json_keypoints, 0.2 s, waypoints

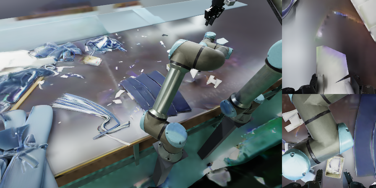R 441 -200 527, 14 0 -99, 1 100 0, 32. L 468 -289 108, 0 0 -100, -100 3 0, 51. Camera -227 612 888, 61 -30 -74, -44 -90 0
{"right": {"points": [424.7, -200.0, 645.6, 440.8, -225.9, 526.7, 441.2, -174.4, 526.7]}, "left": {"points": [467.7, -288.7, 227.7, 432.3, -288.2, 107.7, 503.0, -290.0, 107.6]}}

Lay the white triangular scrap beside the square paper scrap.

{"right": {"points": [424.6, -200.0, 645.6, 440.7, -226.2, 526.7, 441.1, -174.2, 526.7]}, "left": {"points": [450.6, -362.2, 223.2, 435.1, -362.4, 103.2, 466.0, -361.3, 103.2]}}
